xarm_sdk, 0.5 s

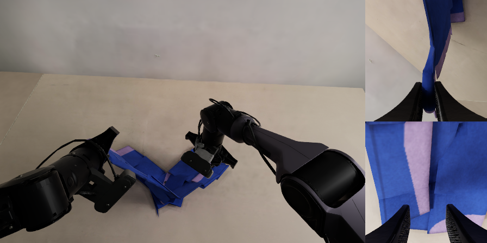R 325 -70 63, -1 -1 -100, 55 84 -1, 35. L 234 188 258, 67 7 -74, -59 65 -48, 11. Camera 9 -12 708, 58 4 -81, 7 -100 0
right.set_servo_cartesian([324.6, -70.3, 63.2, -179.3, -0.3, 146.7])
right.set_gripper_position(299)
left.set_servo_cartesian([234.3, 188.4, 257.9, -146.9, 28.6, -120.6])
left.set_gripper_position(98)

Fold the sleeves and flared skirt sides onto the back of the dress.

right.set_servo_cartesian([323.0, -73.0, 44.8, -178.7, -0.9, 147.0])
right.set_gripper_position(307)
left.set_servo_cartesian([234.4, 188.5, 257.8, -146.9, 28.6, -120.7])
left.set_gripper_position(0)
